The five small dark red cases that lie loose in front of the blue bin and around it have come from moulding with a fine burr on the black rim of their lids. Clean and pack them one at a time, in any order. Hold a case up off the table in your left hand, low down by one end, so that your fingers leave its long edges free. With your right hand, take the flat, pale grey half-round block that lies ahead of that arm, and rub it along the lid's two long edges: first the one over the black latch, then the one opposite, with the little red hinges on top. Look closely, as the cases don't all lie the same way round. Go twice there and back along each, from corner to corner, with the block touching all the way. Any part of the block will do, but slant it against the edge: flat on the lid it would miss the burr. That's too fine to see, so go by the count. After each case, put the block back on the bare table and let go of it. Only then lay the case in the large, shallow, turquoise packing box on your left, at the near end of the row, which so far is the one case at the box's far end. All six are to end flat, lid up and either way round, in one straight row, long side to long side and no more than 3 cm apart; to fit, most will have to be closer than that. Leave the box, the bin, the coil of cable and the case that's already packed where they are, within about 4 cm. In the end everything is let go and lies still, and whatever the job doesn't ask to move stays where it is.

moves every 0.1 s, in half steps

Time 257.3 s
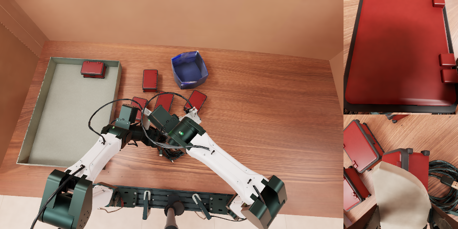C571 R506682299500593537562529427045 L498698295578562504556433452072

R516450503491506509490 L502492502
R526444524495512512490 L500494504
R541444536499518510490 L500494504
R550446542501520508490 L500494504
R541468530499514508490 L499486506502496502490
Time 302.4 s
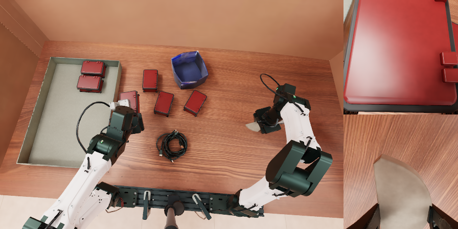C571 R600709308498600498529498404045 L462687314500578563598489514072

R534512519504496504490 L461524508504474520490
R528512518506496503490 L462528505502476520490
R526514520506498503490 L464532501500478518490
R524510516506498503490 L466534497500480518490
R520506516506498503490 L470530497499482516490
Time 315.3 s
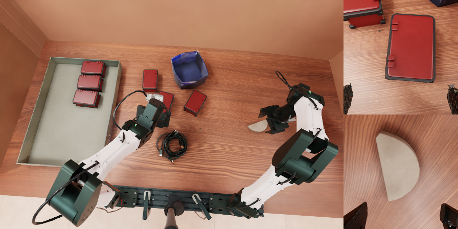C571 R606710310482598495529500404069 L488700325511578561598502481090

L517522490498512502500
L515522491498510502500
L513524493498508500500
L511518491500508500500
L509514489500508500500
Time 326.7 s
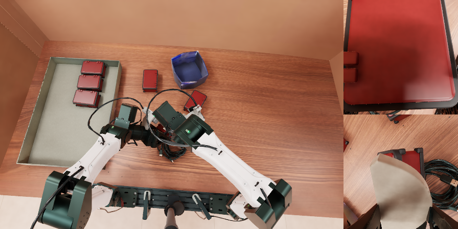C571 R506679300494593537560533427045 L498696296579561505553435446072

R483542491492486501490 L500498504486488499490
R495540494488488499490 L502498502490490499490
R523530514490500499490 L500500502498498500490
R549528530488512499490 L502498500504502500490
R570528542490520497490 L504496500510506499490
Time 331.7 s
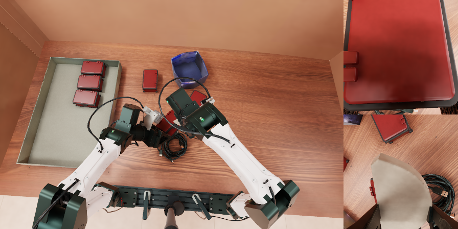C571 R519673305499594533553529421045 L498694297571569515563448442072

R545488504491508489490 L492520499538504541490
R522490482484498475490 L488524501540502543490
R503490492490496479490 L486528501540502545490
R493498507497496488490 L484532501540500545490
R499500508 L480534502540500547490
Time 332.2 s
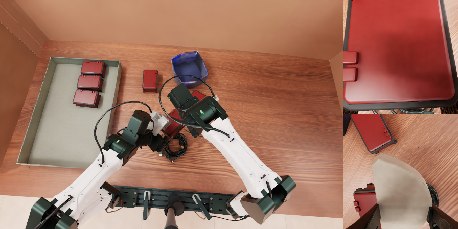C571 R523672304509596527554518418045 L499693297556576533567481429072

R501498506 L478534502540498547490
R501498506 L476530504542498548490
R500498504 L474528504542498548490
R498498504 L472528506544498548490
R500500504 L472526506544496548490
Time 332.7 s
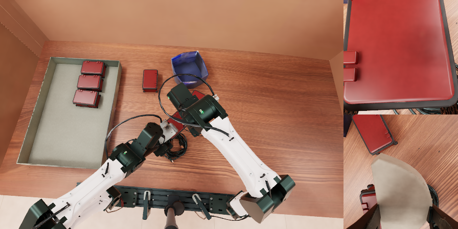C571 R523672304510596527554517418045 L500694296541575552564516425072

L470526507544496548490
L470522507544496548490
R486502499500496500490 L468520507544494548490
R474504496498492500490 L468520507545494550490
R453510492498486498490 L466522507542494548490
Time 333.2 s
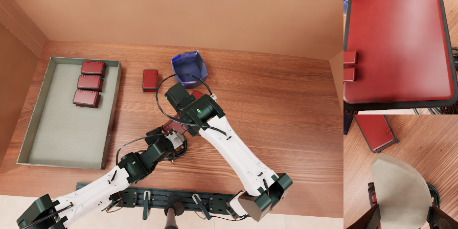C571 R521672304510596527556517419045 L500693297527565571555550433072

R447512489496484498490 L464526505536494545490
R449514488496486496490 L464526503530494540490
R463510491498490498490 L468524503523494534490
R469510493498492498490 L472524500521494532490
R477510492498492498490 L474526498519494530490
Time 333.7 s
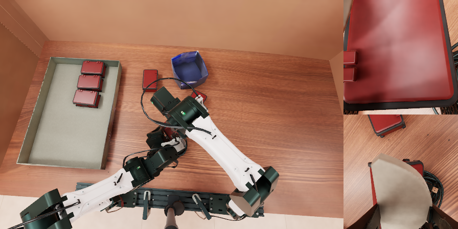C571 R512675303510596525563514424045 L499693298518555582546569444072

R479512494496494498490 L476526496519494528490
R481514494496494498490 L476526496516494527490
R481512494496494498490 L476524496516496527490
R483510493498494498490 L475524494514496523490
R485510493 L475524494521496532490
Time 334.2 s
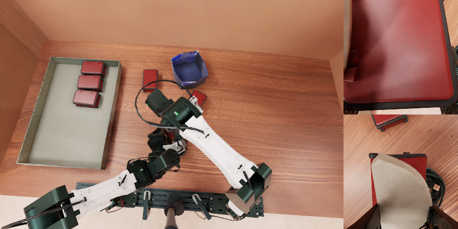C571 R509677302511596524566511425045 L499693299514547587540578451072

R487512493496496498490 L477522494532496539490
R491512493 L475522494525496536490
R491512495 L469522493515494531490
R493506495 L469518495508494521490
R495504494 L475516494507494513490
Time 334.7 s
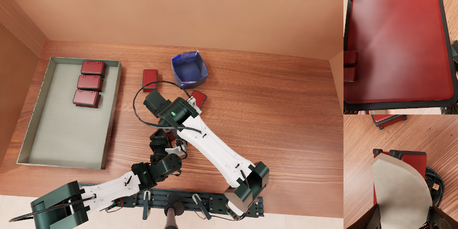C571 R509678301512597523566510426045 L499694299511540591529586459072

R495504494 L477516494505494512490
R495504494 L477516494505492510490
R496504496 L482514496503494508490
R496504496 L488512497501496506490
R498504496 L496506498
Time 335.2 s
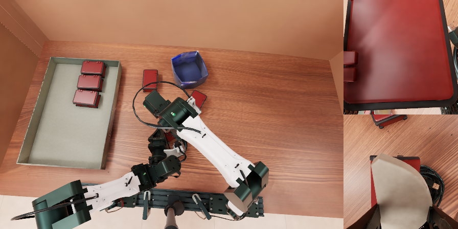C571 R508678301512597523567509426045 L496696298506538592526589462072

R498502496
R498502498
hold
hold
hold
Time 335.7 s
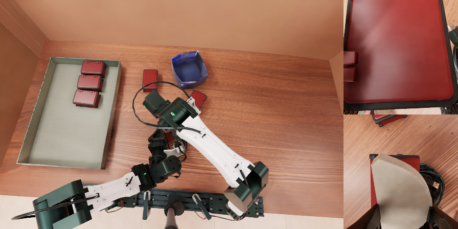C571 R508678301511597522567509426045 L496696298506538592526589462072

R481520490500494500490 L502498500501504508490
R462540479500486502490 L504494500501508516490
R490540497498496500490 L504494502501508514490
R531528515496508498490 L506492501503506506490
R557516533496520498490 L512482505503502492490
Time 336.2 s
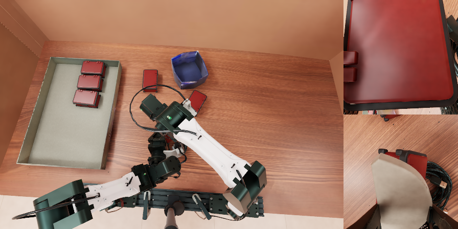C571 R506682301509597524568511428045 L495698298505539592520590461072

R574514544496526498490 L510484505503498488490
R578510545498526498490 L509484505503496486490
R582510543498526498490 L506486503502496482490
R582508539498526498490 L506486503500494482490
R580508537500526496490 L504488504500494482490
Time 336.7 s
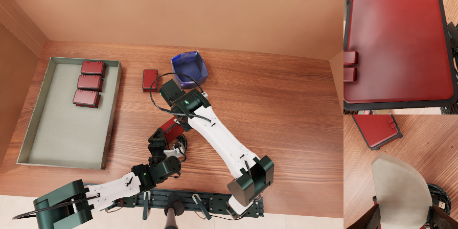C571 R519683310512597520554511417045 L495697298506539592525588460072

R563506527502518496490 L502492502499494486490
R537506513502510496490 L502496500497498492490
R499506494501498494490 L505484506503498494490
R470504479502488496490 L509474509510500495490
R449502466502480496490 L509474509510502499490
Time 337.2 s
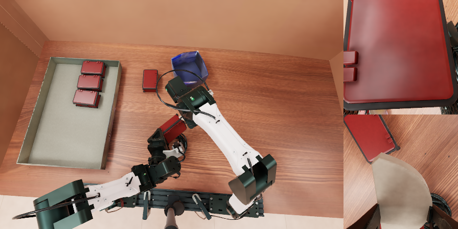C571 R522683312514597521553511416045 L495698297506540592527588460072

R429504452500474498490 L507476509509504505490
R425506446498474500490 L509476507507504507490
R431506444496474502490 L507478507507504509490
R439506445498476500490 L507480505505506512490
R450506452498480500490 L509480505505506512490
